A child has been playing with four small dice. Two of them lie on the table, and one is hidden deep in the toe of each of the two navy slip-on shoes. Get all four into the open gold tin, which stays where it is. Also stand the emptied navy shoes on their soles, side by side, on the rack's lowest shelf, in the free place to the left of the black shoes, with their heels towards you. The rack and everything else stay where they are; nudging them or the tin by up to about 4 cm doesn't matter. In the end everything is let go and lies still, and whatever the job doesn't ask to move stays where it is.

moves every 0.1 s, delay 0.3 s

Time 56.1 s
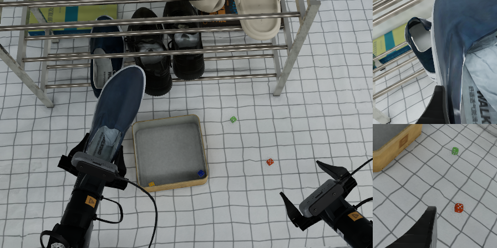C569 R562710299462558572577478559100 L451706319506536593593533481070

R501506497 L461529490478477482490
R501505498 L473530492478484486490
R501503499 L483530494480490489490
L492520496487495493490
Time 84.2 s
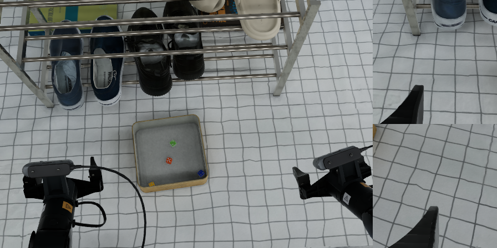C569 R576710307480572567596499529099 L437706307487560579599508510099

R499498501
R499498501
R499498501
R499499501
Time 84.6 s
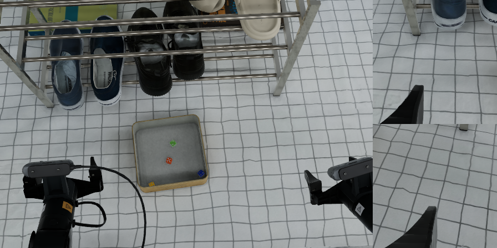C569 R578709306481568570596499527099 L437706307487560579599508510099

hold
hold
hold
hold
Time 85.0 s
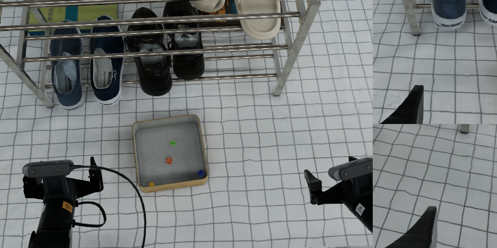C569 R578708306480567571596499527099 L437706307487560579599508510099

hold
hold
hold
hold
